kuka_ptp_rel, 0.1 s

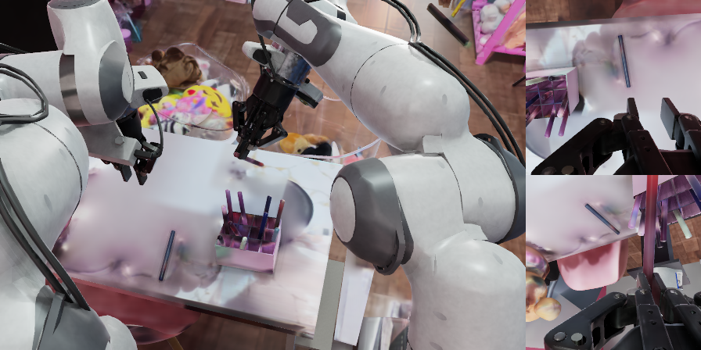R joints 14 36 12 -75 27 86 -130, 505 123 252, -58 34 -74, -49 -87 -1, 9. L joints 38 -31 -28 -144 -17 111 22, 376 290 284, -6 -3 -100, 5 100 -3, 28. Camera -89 -66 969, 60 15 -79, 24 -97 0

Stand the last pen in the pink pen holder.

R: PTP_REL {A1 -1.19, A2 -1.05, A3 -0.08, A4 -1.77, A5 2.14, A6 -0.73, A7 0.38}
R: GRIP(0.4)
L: PTP_REL {A1 0.88, A2 3.98, A3 -1.57, A4 1.62, A5 1.92, A6 -0.51, A7 -2.61}
L: GRIP(27.1)
